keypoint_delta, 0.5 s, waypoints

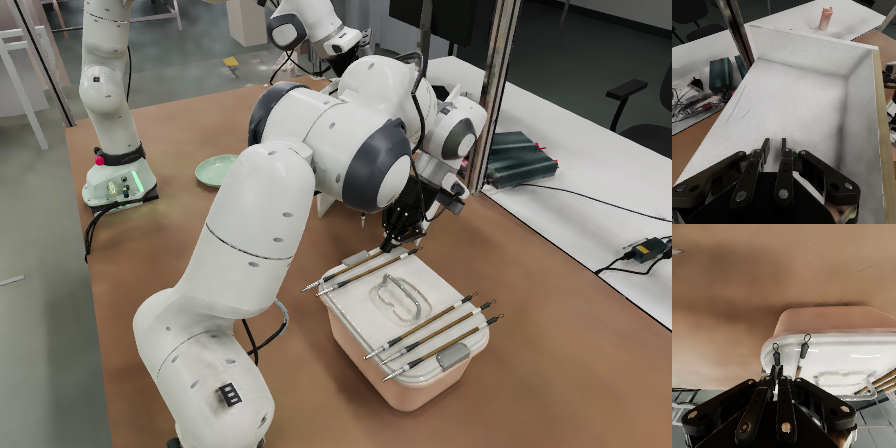R 111 698 806, -47 82 -32, 56 0 -83, 7. L 92 544 1210, 51 86 -7, -12 -1 -99, 23. Camera 878, 0 62 79, 100 1 0

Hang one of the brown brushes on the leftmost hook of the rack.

R402399525551529529543529541 L503528503495504497496503506
